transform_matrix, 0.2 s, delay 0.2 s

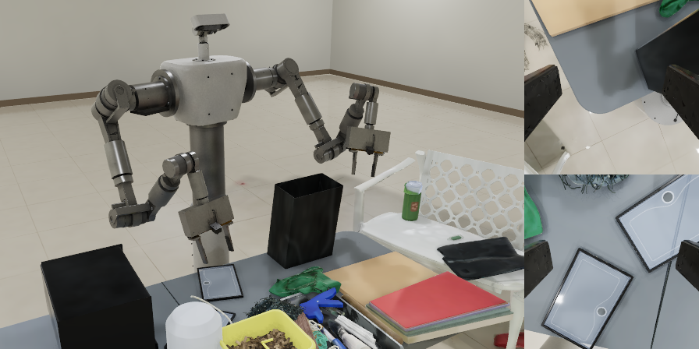R 453 -301 204, 29 8 -95, -4 -99 -9, 94. L 483 404 319, 14 -29 -95, -55 -82 17, 74. Camera 1660 -1196 1020, -70 63 -34, 67 74 0
right matrix: 0.955 -0.039 0.294 0.453 -0.065 -0.995 0.077 -0.301 0.290 -0.092 -0.953 0.204; gripper: 0.094
left matrix: 0.822 -0.553 0.137 0.483 -0.500 -0.816 -0.290 0.404 0.272 0.170 -0.947 0.319; gripper: 0.074

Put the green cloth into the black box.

right matrix: 0.936 -0.055 0.349 0.510 -0.108 -0.985 0.134 -0.198 0.336 -0.163 -0.928 0.188; gripper: 0.093
left matrix: 0.435 -0.897 0.082 0.481 -0.734 -0.405 -0.545 0.353 0.522 0.177 -0.834 0.347; gripper: 0.056
